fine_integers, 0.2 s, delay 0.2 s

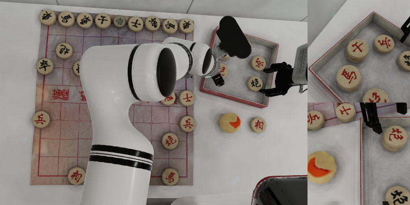R 360 -218 54, 10 36 -93, 97 -26 0, 57. L 386 -60 60, 18 -38 -91, -91 -42 0, 57. Camera 153 209 870, 17 -11 -98, -1 -99 11
35997,-21822,5358,-22822,-17486,-4528,5672,38598,-6016,6032,24109,-15354,5386,5711

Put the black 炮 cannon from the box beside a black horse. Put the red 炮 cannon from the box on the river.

35953,-20402,3483,-22634,-17311,-4771,5779,39094,-8282,5175,24034,-15370,5319,5826
